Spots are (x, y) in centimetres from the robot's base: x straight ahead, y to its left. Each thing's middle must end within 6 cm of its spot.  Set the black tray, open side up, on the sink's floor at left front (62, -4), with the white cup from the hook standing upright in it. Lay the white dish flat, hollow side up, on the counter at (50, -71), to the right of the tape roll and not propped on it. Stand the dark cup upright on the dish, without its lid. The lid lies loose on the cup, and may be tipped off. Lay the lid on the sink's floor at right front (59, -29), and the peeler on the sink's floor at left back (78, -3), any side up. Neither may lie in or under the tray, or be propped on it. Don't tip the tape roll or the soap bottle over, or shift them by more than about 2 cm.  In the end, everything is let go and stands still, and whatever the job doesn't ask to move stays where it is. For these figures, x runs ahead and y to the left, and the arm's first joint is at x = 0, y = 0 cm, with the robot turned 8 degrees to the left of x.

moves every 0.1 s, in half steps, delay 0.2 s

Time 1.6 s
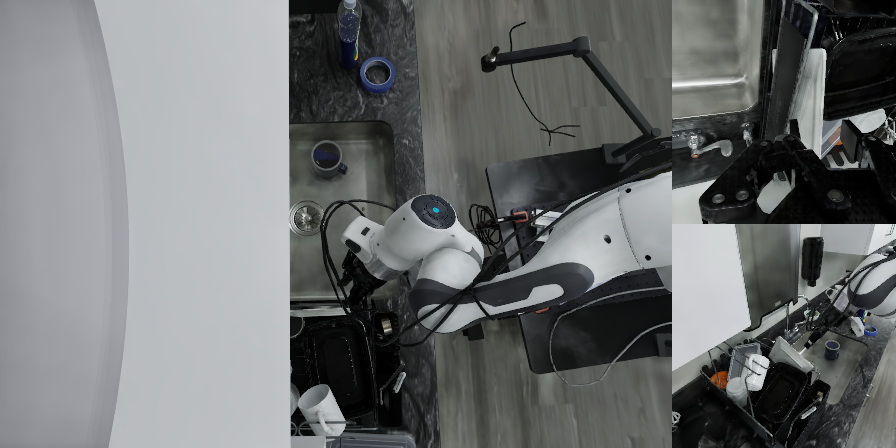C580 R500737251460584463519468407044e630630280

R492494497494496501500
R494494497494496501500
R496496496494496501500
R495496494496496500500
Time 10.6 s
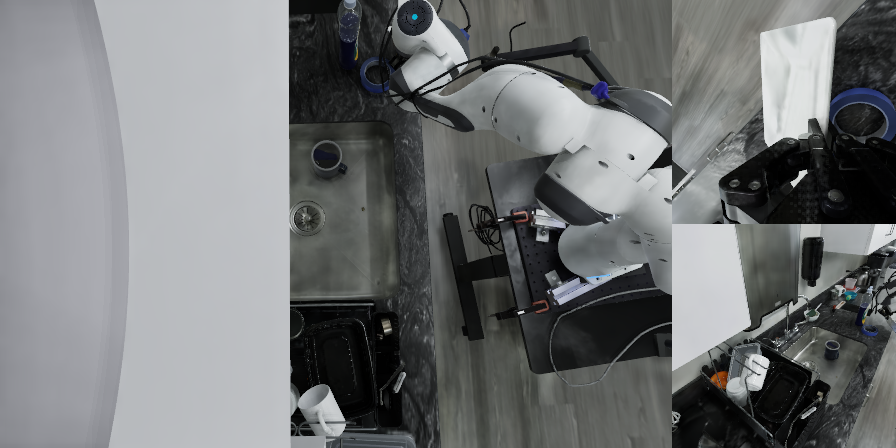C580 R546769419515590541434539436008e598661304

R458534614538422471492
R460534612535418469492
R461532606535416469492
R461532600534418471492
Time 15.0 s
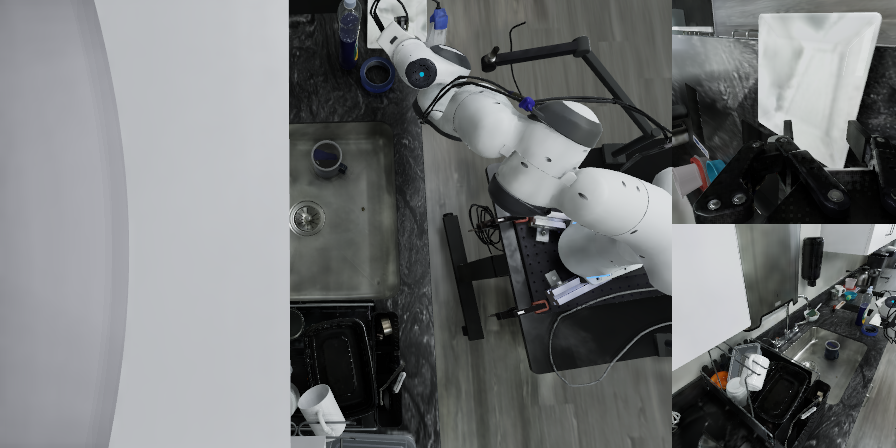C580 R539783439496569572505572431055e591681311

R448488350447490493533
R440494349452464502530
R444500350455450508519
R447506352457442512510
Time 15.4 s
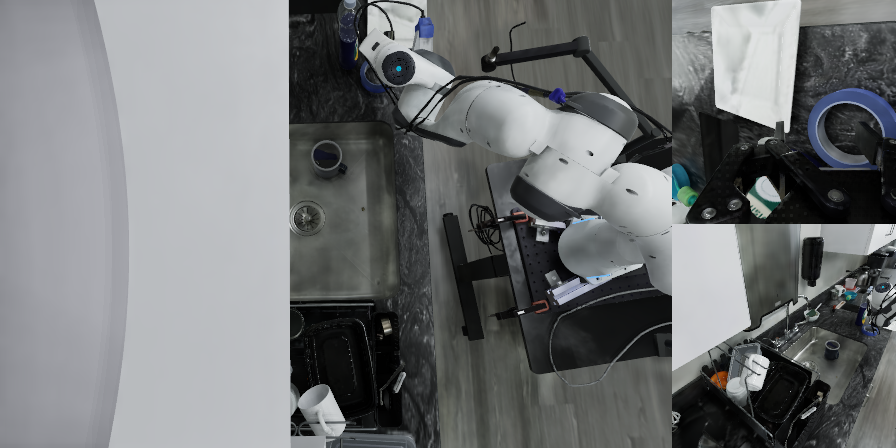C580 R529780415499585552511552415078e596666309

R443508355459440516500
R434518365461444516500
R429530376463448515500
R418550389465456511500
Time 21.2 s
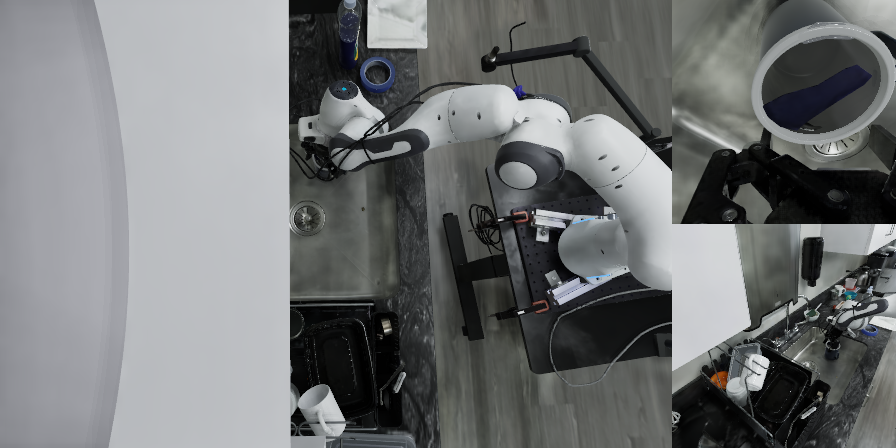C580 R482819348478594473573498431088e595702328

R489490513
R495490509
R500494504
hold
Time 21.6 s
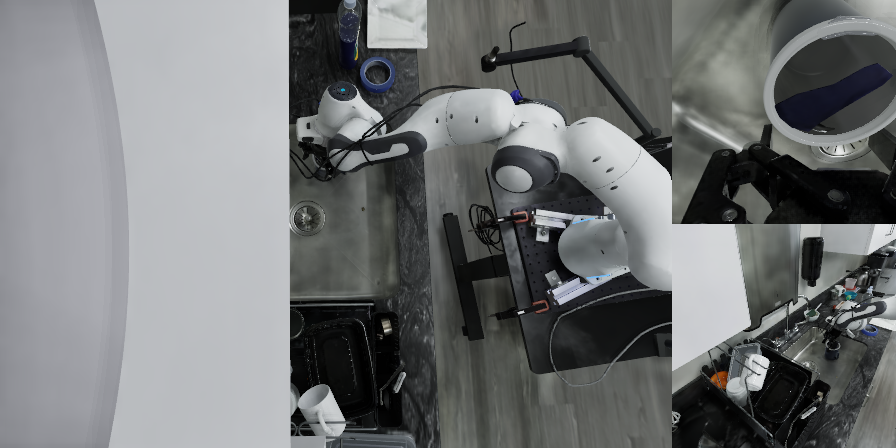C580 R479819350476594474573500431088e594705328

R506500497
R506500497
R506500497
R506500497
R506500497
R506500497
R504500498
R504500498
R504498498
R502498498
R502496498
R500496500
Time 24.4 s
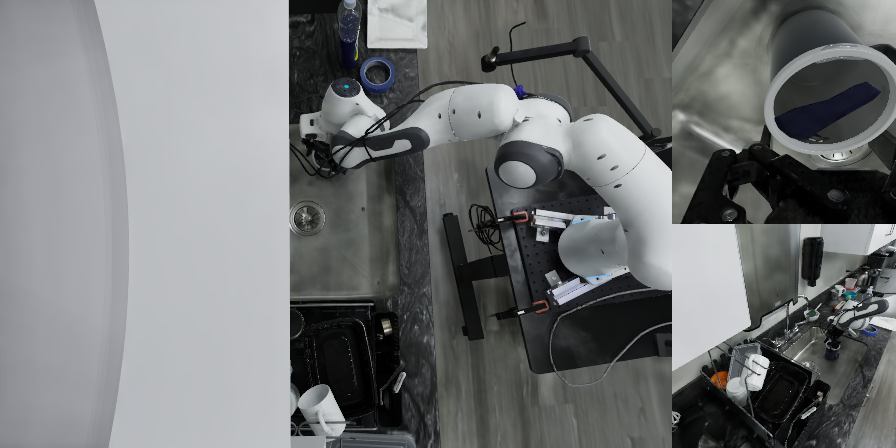C580 R482818352477594475573500431085e595702329

R498486496498502502460
R498458496498502500460
R498432496
R500416496
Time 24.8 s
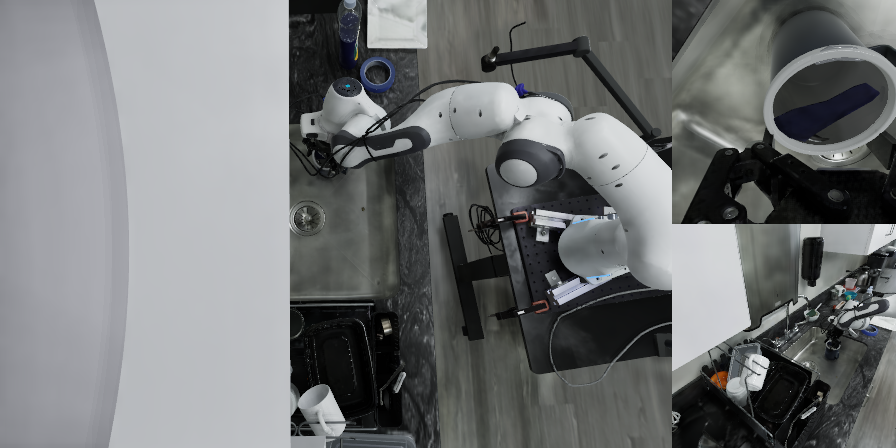C580 R483817352476594475573500432085e596700330

R503410494
R533440469497488492490
R563470446499476486490
R592494424500462480490
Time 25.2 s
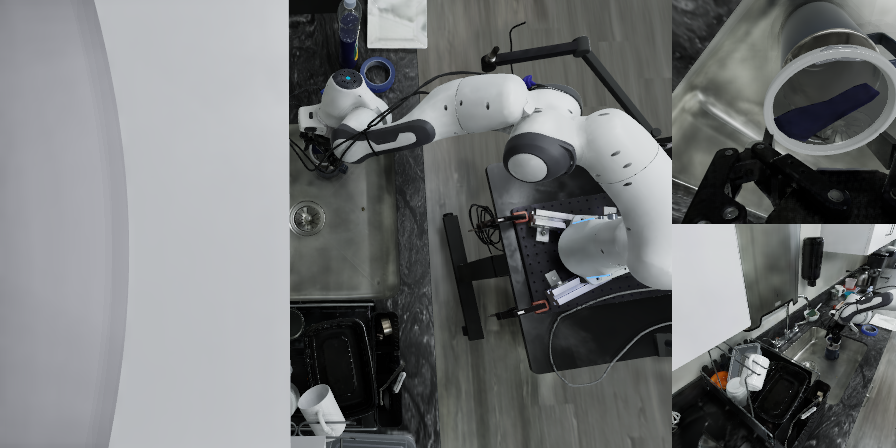C580 R482806353475594476574503433085e597692330

R609504412504452478490
R616502409506446477490
R621494411508444477490
R617492417508446477490
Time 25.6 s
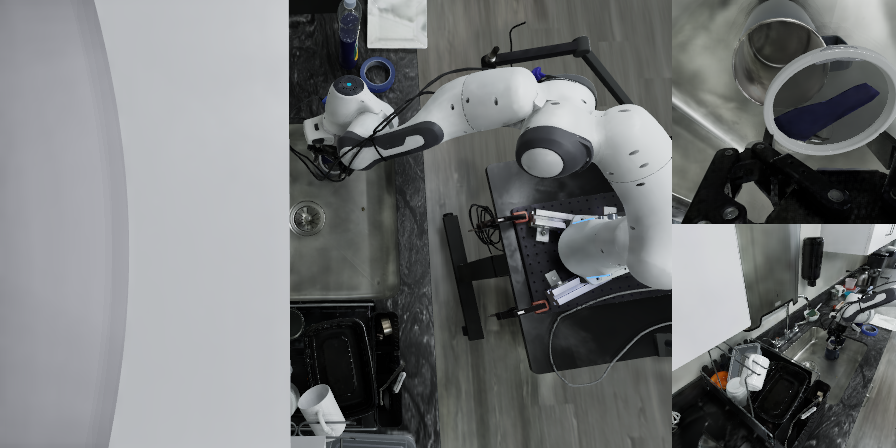C580 R494807342488596473586496449085e599683329

R612494424508446477490
R593518443508452481490
R573540461509458483490
R547574486507466487490
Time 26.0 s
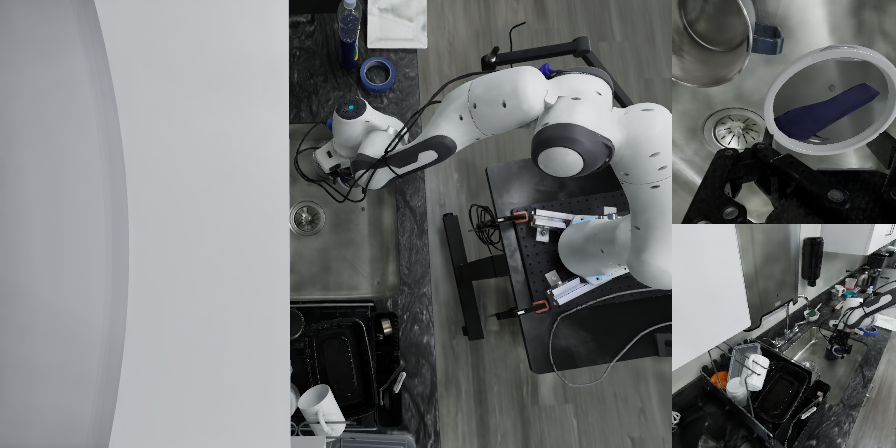C580 R510809330504597474596489473085e600676327

R527600508507474489490
R508608521505480491490
R493610529505486493490
R477594532506490497490
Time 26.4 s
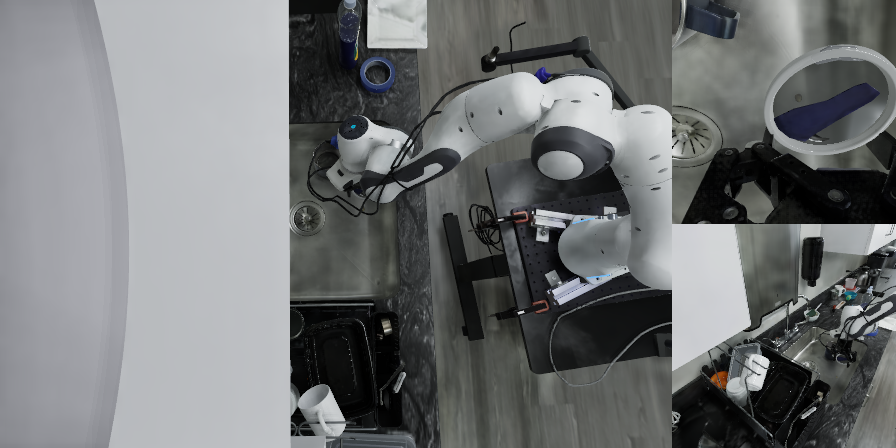C580 R520819327514596477598483487085e599678327

R469580533506494499490
R467568531504496502490
R467562531
R468556529
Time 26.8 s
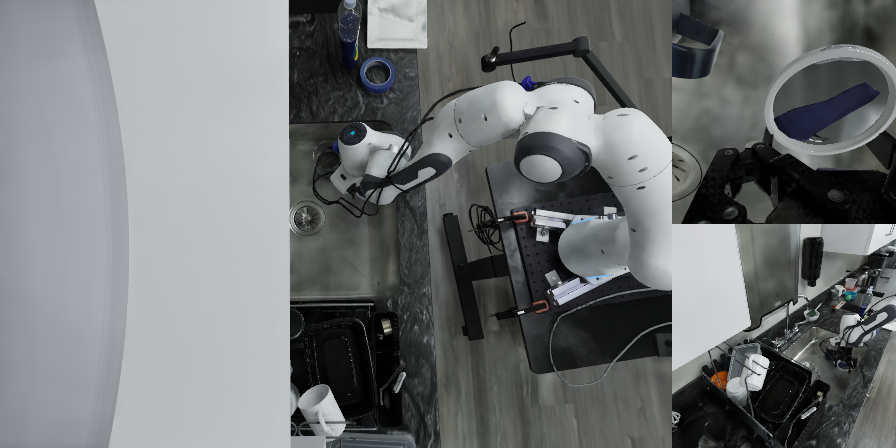C580 R521830330516596478598481490085e597686328

R470552529506498501490
R470540523506498501490
R469530517506498501490
R469522515506498501490
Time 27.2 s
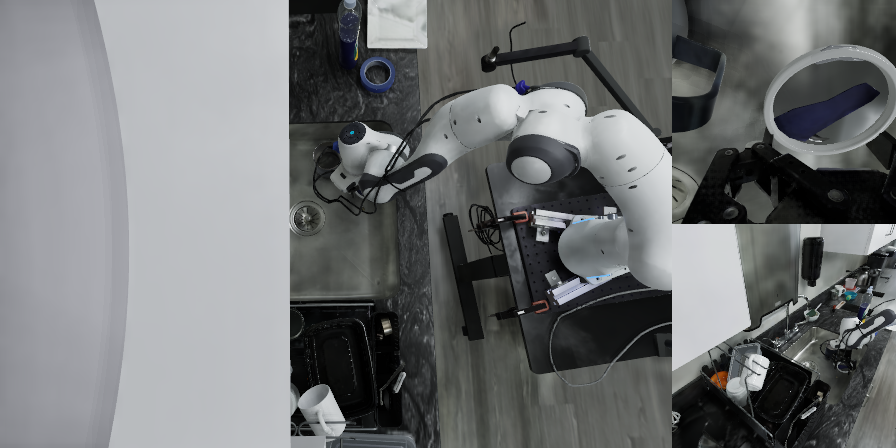C580 R521836332516596478598481490085e596691328

R471516513506498501490
R473516512506498501514
R475512512
R475506514
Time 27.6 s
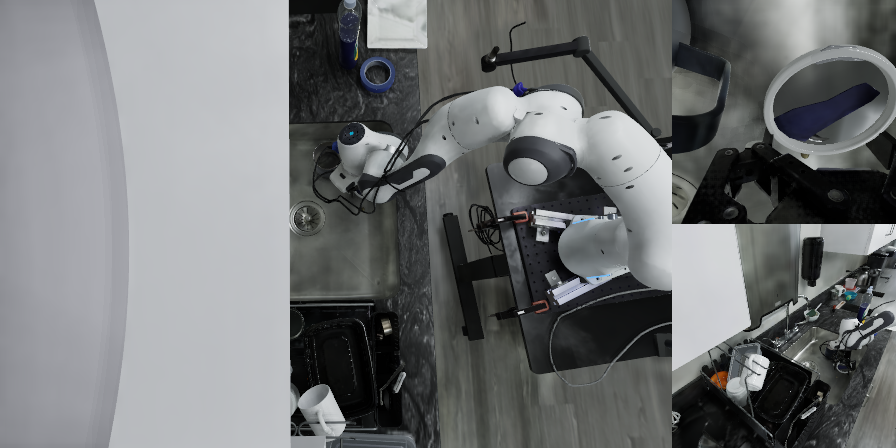C580 R521837332516596478598482491085e596693328

R477498516
R483492516
R493490511
R500492504
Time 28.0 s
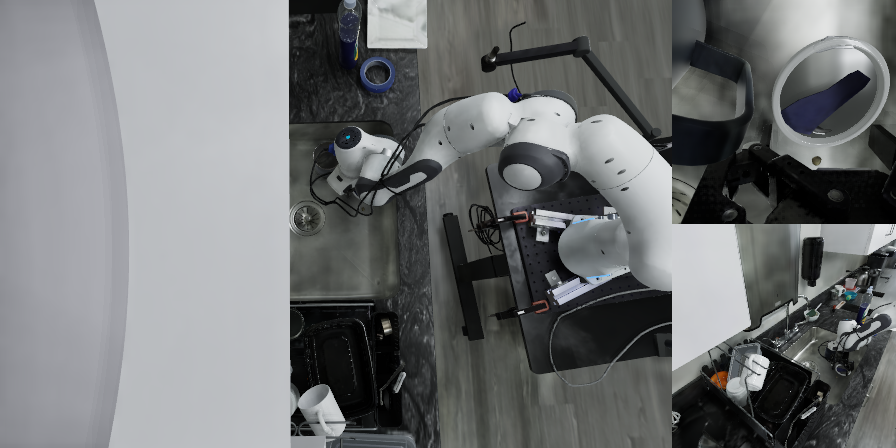C580 R518839333515597480598483491088e595696327

R506496497
R508498495
R506498495
R506498495
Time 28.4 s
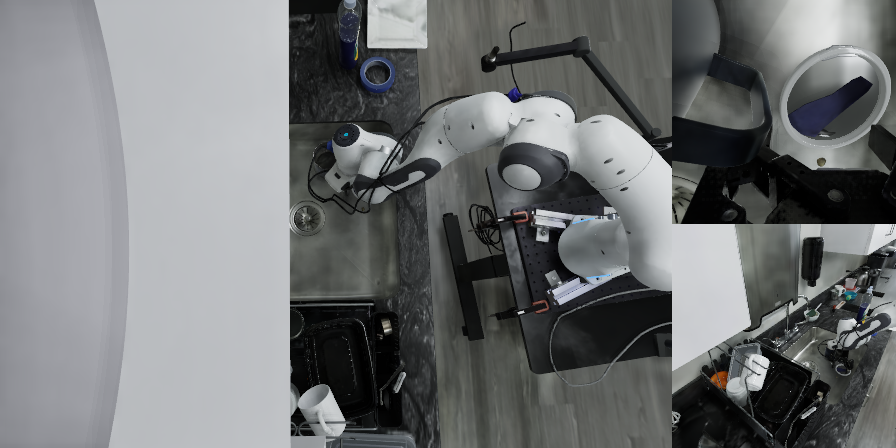C580 R517838334515597481598483490088e595696327

R506498495
R504498496
R504498496
R504498496
R502498498
R502496498
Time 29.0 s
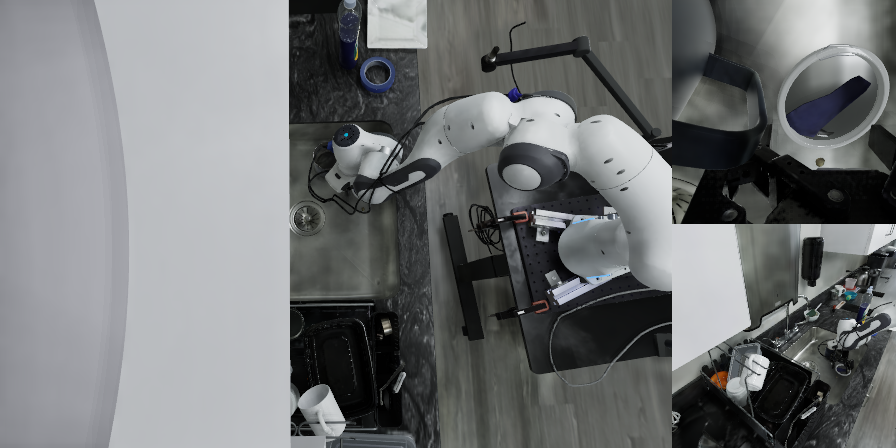C580 R518839334516597480598482490088e595696327

R500496500
R500496500
R500496500
R500496500
R500496500
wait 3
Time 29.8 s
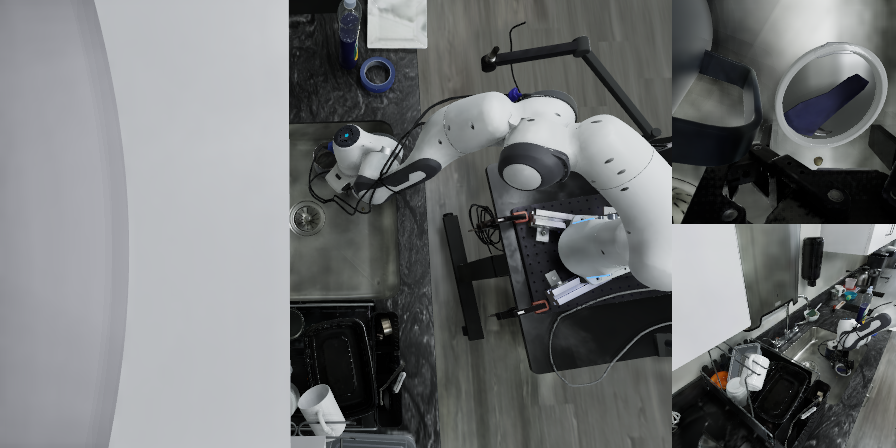C580 R518838334516597480598482490088e595696327

hold
hold
hold
hold
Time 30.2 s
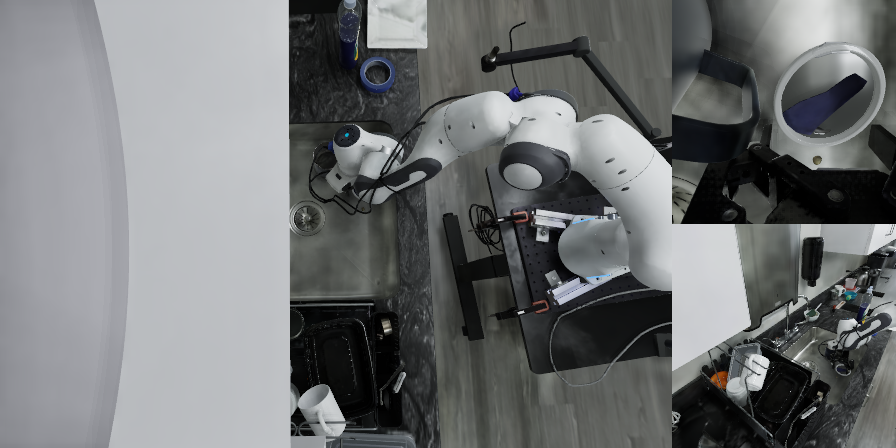C580 R518838334516597480598482490088e595695327

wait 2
R497470490
R494438482
R489398471500506502460
R489366463500512502460
R488348473501536506460
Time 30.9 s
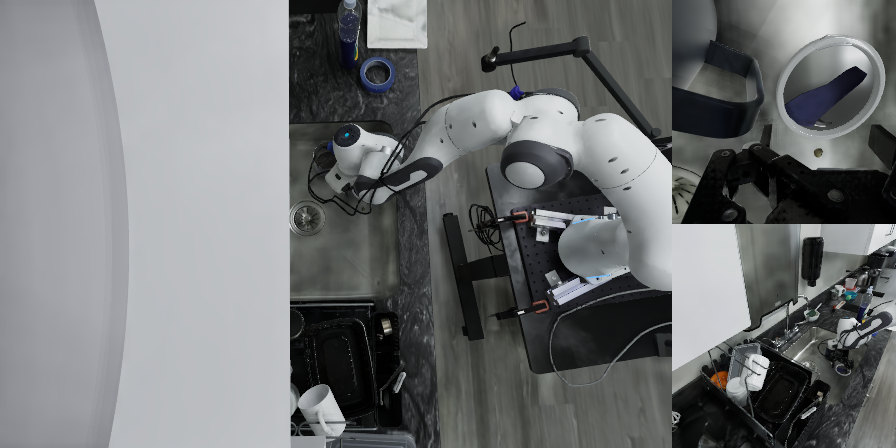C580 R516833332514597480598484490085e596691327

R489342487501560512461
R492368505499582516471
R497394516500594520482
R500440528500600520492
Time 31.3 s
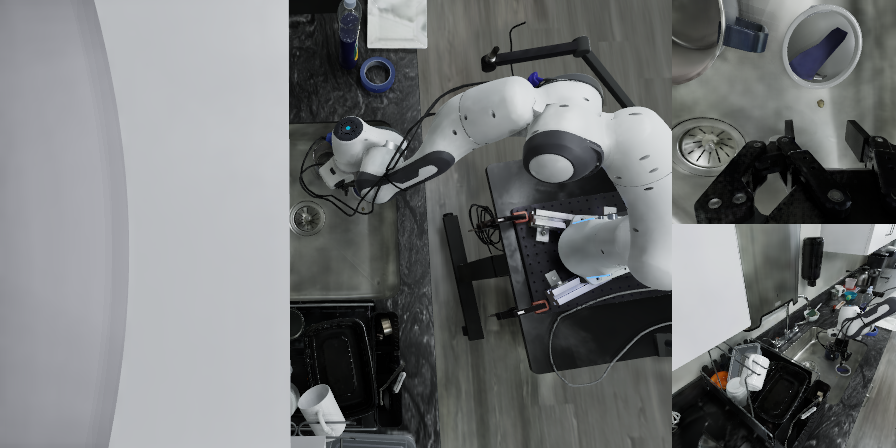C580 R510812330503598480594490467043e600676326

R497474534500602522500
R494498545500602522500
R489508553502604522500
R485506558502604522500
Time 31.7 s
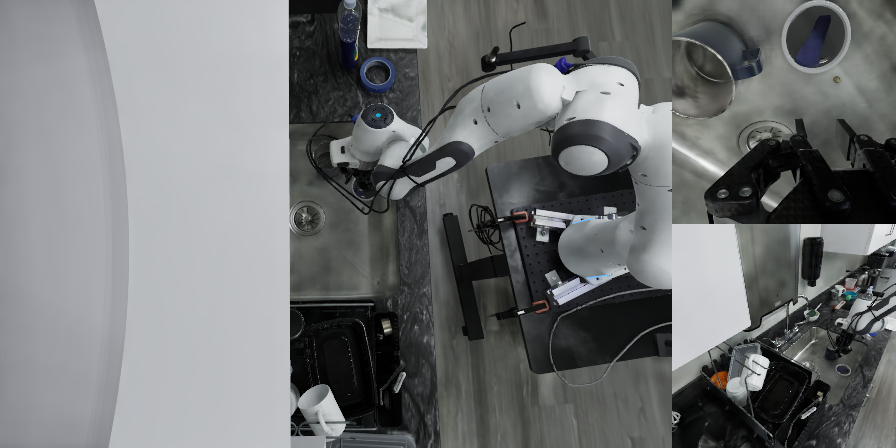C580 R508805335481597484567501426034e604666325

R479502560504604522500
R475496558504602522500
R473494561504602522500
R471494561504602524500
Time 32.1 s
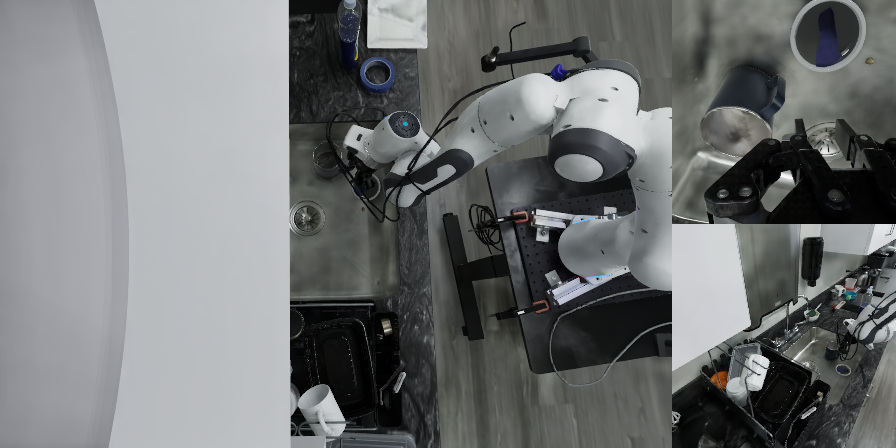C580 R506807343465594500520507402034e602666321

R469496563504602524500
R467502563504602524500
R465506563506602526500
R457506560508596525500
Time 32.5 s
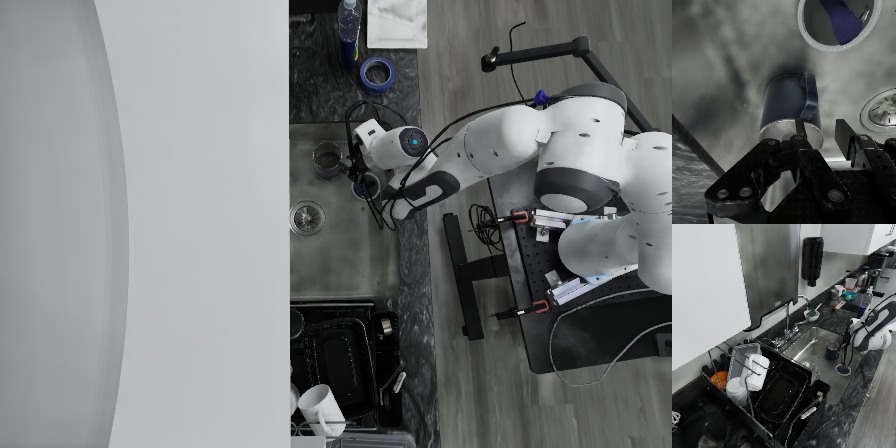C580 R505805352461590520468507406034e595668307

R451506557510588525500
R451508540510566521500
R454510526507546515500
R457510514505526510500
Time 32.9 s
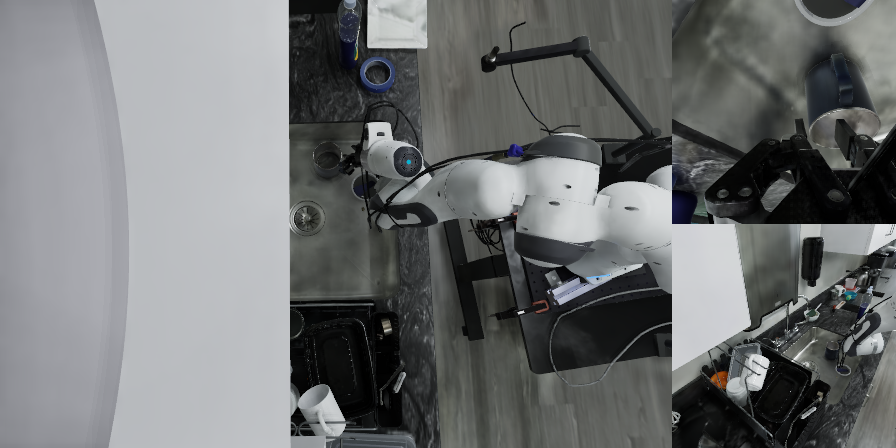C580 R506805361467585541427504432034e588675288

R461508508503512506500
R462506501
R464504497
R465502493
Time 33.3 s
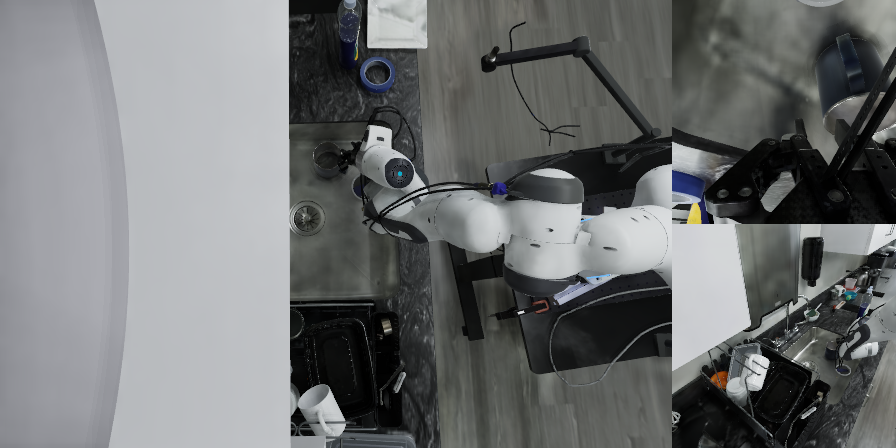C580 R505806363469582547419503441034e586682279

R465502489
R467502489
R473500490
R481500494
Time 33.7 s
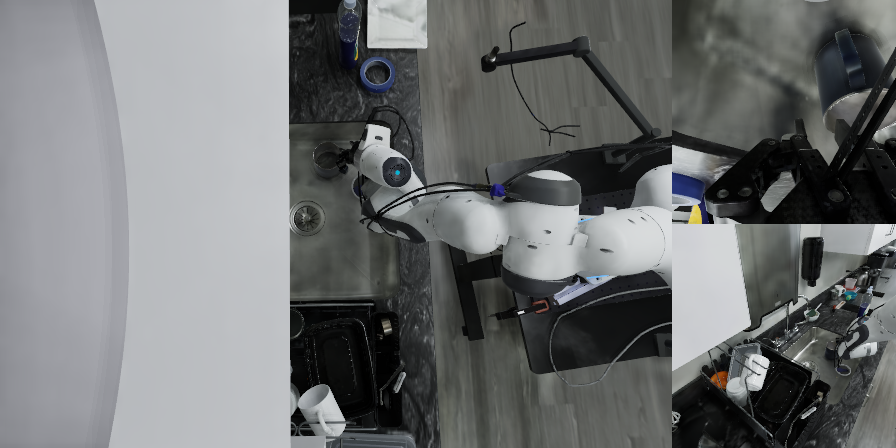C580 R502806363469583547419502442034e585684278

R492500499
hold
R504498504
R504498504
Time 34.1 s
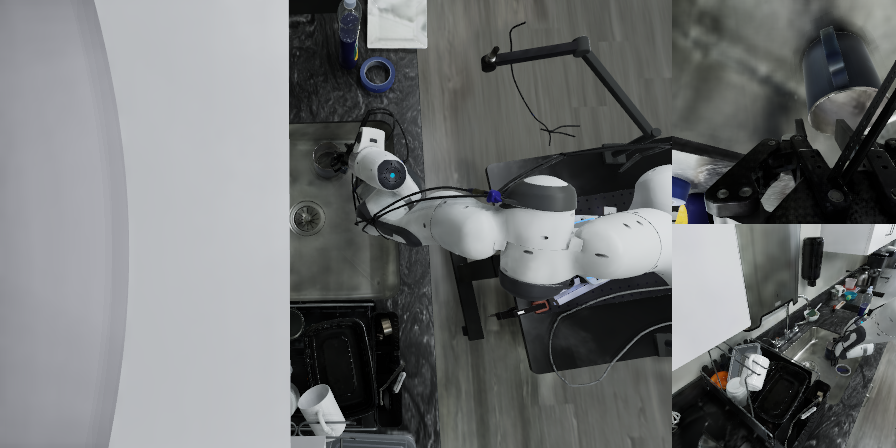C580 R500807362468582547420502441034e585685277

R504498502
R504498500
R504498500
R504498500
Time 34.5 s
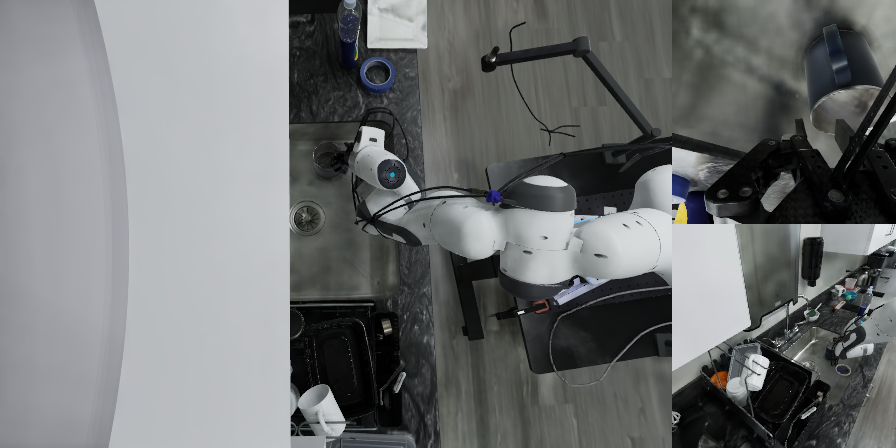C580 R500807362468582547420503440034e585686277

R504498500
R504498500
R504498498
R504498496
R502498496
R502498496
R502498496
R502498496
R494512503
R485526511
R478544522
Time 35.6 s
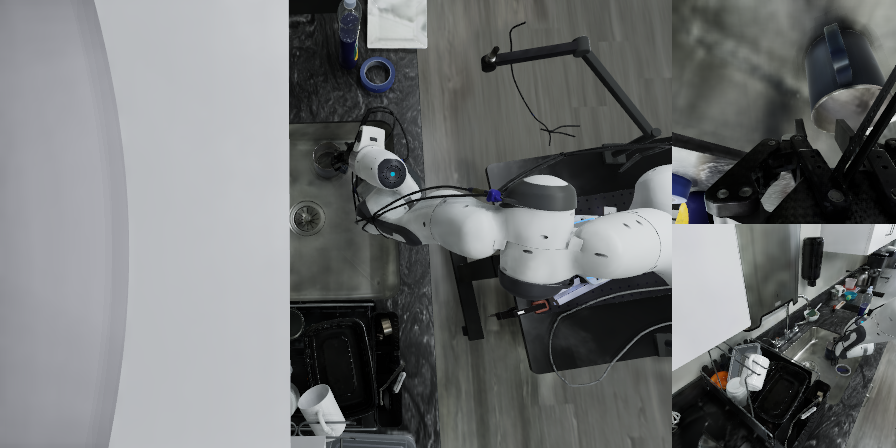C580 R500806362468582547420502441034e585686278

R469556531
R463564535
R463570537
R467564533
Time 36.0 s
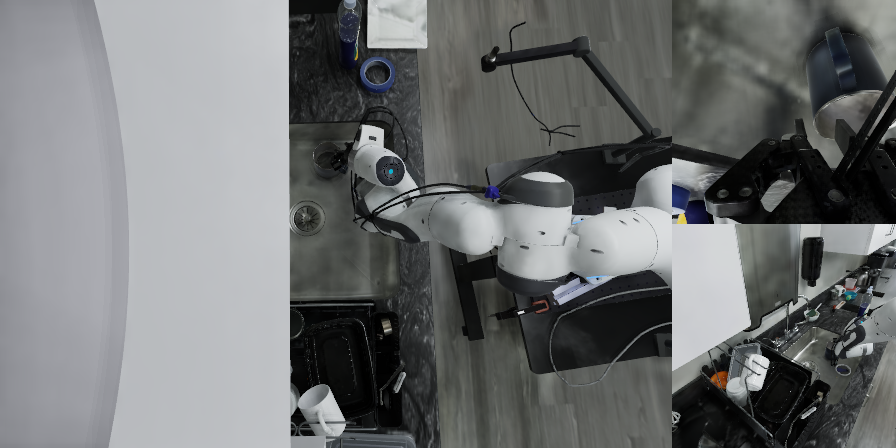C580 R499810364469583545419502441034e584688280

R470556527
R473542516
R477530510
R478522506
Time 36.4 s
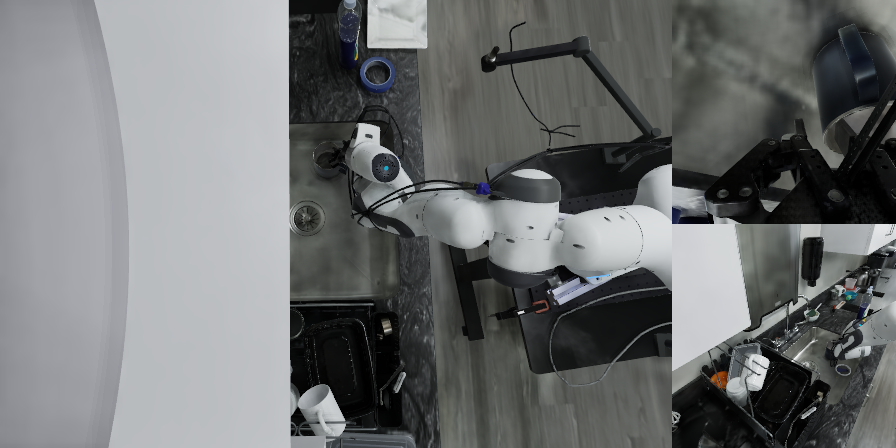C580 R498817368469583546419502441034e583694283

R482518504
R484518505
R484518505
R488518505
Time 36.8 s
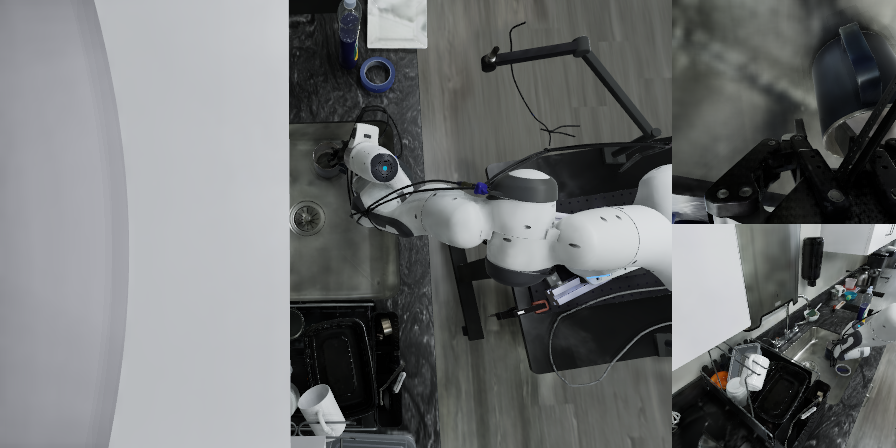C580 R497817368468583546420502440034e583696283

R490514505
R494508505500500500465
R496500504500500500465
R498496504500500500469
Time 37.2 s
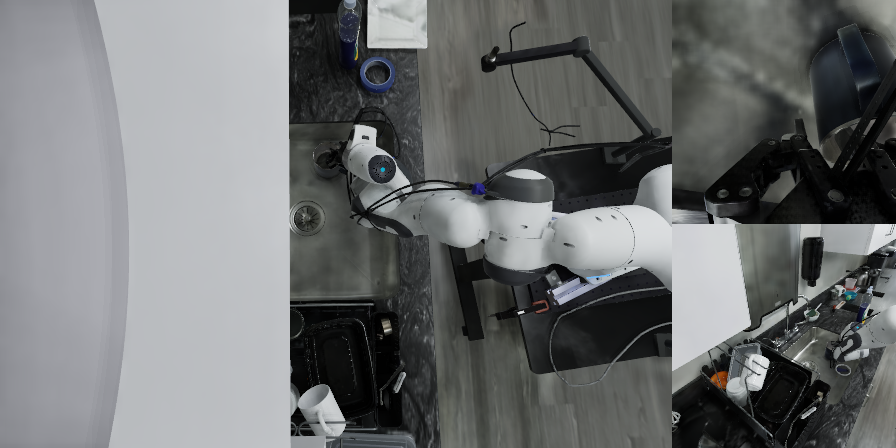C580 R496820368468583546420502440031e582699284

R500494502500500500480
R502494500500500500490
R504496500500500500491
R504496500500500500491
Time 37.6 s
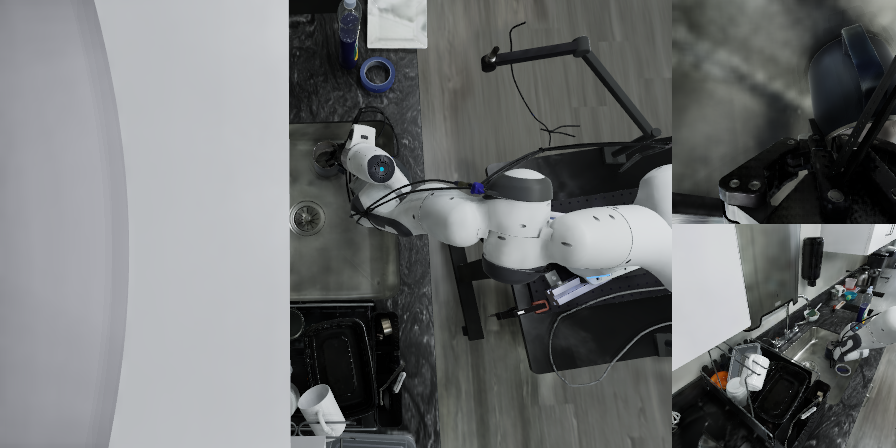C580 R495820369468583546420502440008e582700285

R504496500500500500491
R504496500
R504496500
R504496500
R504496500
R504496500
R504496500
R502496498
R502496498
R502496498
R502496496
R500496496
R498496496
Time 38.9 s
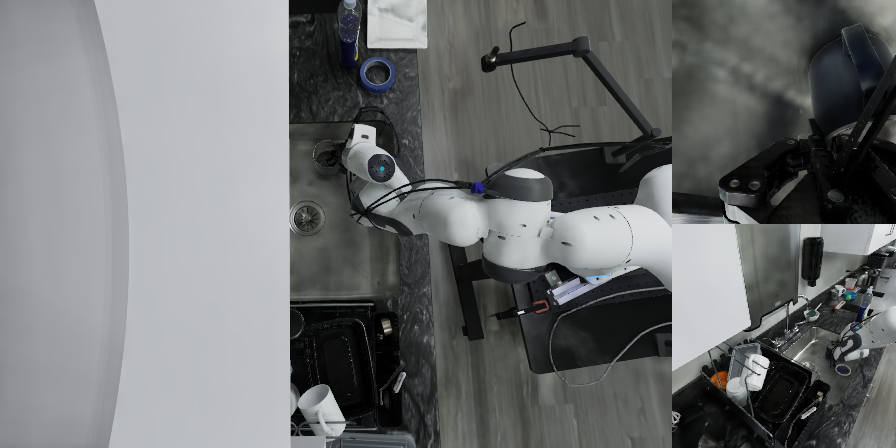C580 R496820369468583546420502441009e582699285

R496496496
R498496496
hold
hold
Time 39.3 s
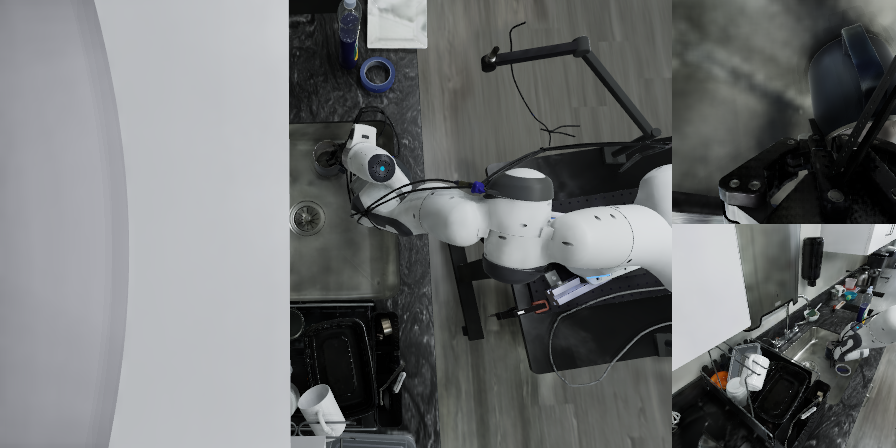C580 R495820369468583546420502441009e582699285

hold
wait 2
R498460500
R498422500
R500372498
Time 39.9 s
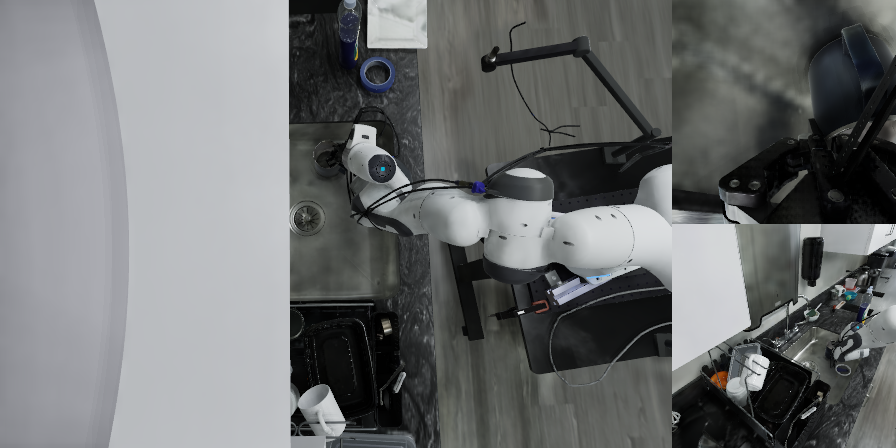C580 R495819369468583546420502440009e583696284

R504336496
R516326495498506496491
R529330491495510494491
R550340498493522495491
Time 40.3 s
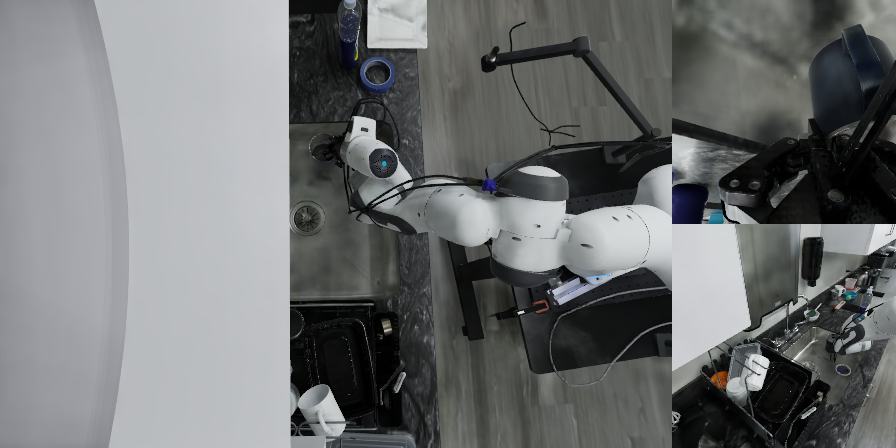C580 R493799370465581548420501440009e585686281

R565346506492534497491
R578360519492546499491
R585368529492552499491
R590394544498556500491
